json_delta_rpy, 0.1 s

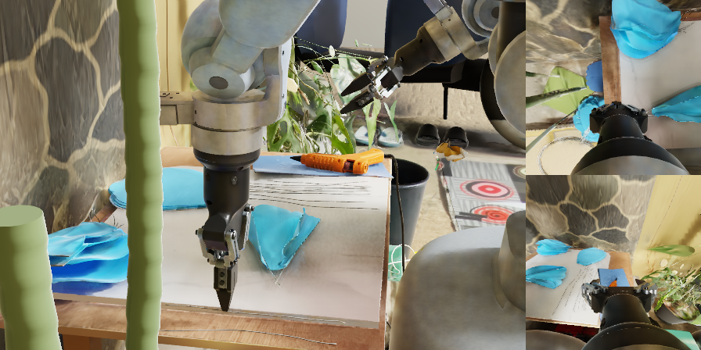R 302 -226 113, 81 9 -58, 14 -99 4, 103. L 349 324 16, 3 0 -100, 0 -100 0, 1. Camera 130 1038 439, 22 -91 -34, -97 -24 0

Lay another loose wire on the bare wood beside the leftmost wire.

{"left": {"position": {"x": 0.4, "y": 2.1, "z": -2.0}, "grip": 0.00}}
